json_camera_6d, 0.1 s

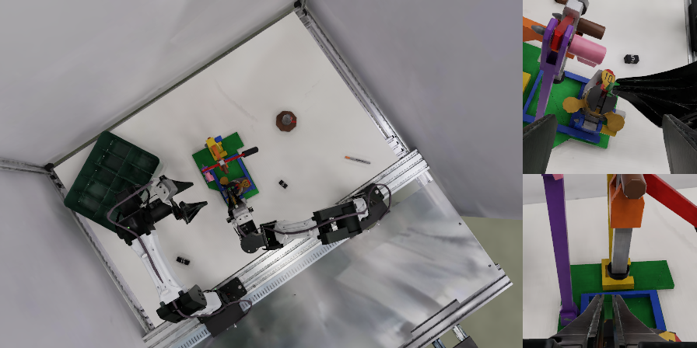R -101 57 1242, -42 -91 6, 91 -42 5, 8. L -196 59 1141, 80 -50 31, 59 69 -42, 75. Camera 1425, 0 -8 -100
{"right": {"position": [-0.101, 0.057, 1.242], "rotation": [0.018, -0.077, -0.997, 0.907, -0.418, 0.049], "gripper": 0.008}, "left": {"position": [-0.196, 0.059, 1.141], "rotation": [0.006, -0.521, -0.854, 0.594, 0.689, -0.416], "gripper": 0.075}}

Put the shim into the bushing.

{"right": {"position": [-0.094, 0.058, 1.259], "rotation": [-0.025, -0.060, -0.998, 0.908, -0.419, 0.002], "gripper": 0.000}, "left": {"position": [-0.196, 0.059, 1.141], "rotation": [0.007, -0.521, -0.853, 0.595, 0.688, -0.415], "gripper": 0.075}}
